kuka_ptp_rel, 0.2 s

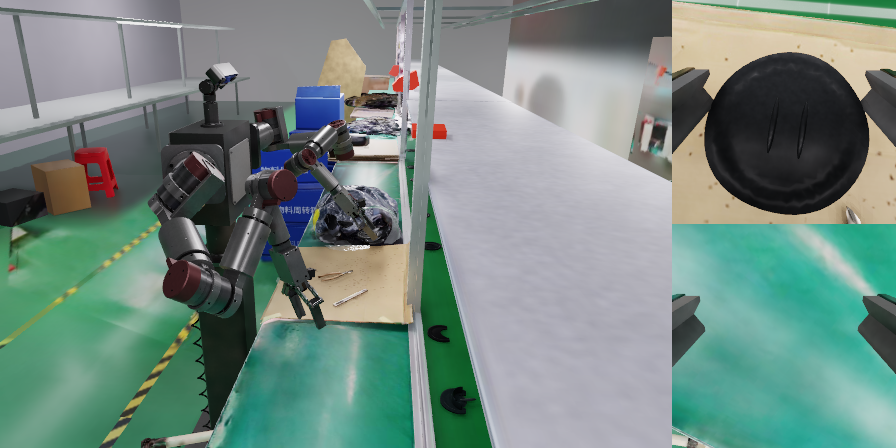R joints 136 -27 -86 -122 83 130 11, 323 -473 126, 32 0 -95, 61 -76 21, 82. L joints -9 91 15 -99 -61 92 -126, 453 111 134, 65 6 -76, 10 -100 0, 79. Camera 489 -1495 754, -10 93 -34, 99 11 0

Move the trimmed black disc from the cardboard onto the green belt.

L: PTP_REL {A1 -1.27, A2 -0.55, A3 -1.11, A4 0.47, A5 -1.16, A6 0.16, A7 1.55}
L: GRIP(72.3)
